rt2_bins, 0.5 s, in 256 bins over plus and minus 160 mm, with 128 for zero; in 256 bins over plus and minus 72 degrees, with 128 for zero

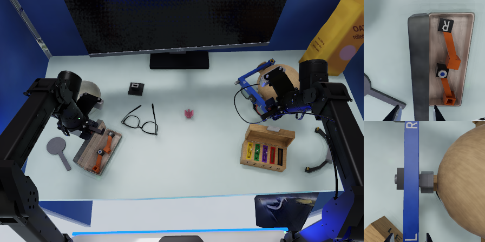R 404 -283 176, 43 23 -87, 49 -87 2, 29. L 347 290 112, -1 0 -100, -39 -92 0, 31. Camera -4 -5 864, 46 -1 -89, -2 -100 0

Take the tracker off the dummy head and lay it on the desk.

0 128 128 128 128 128 128 173 128 128 127 128 128 128 163
